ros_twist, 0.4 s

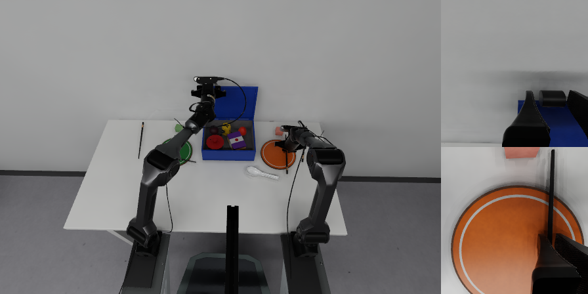R 434 -307 20, 25 -3 -97, -12 -99 0, 14. L 592 73 301, 96 -1 -26, -2 -100 -1, 47. Camera -194 15 988, 55 1 -83, 1 -100 -1

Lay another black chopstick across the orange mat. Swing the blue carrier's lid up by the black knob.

right_twist: {linear: {x: -0.011, y: -0.005, z: 0.068}, angular: {x: 0.00, y: 0.01, z: -0.01}}
right_gripper: {position: 0.014}
left_twist: {linear: {x: -0.085, y: 0.151, z: -0.057}, angular: {x: 0.27, y: 0.48, z: 0.17}}
left_gripper: {position: 0.048}
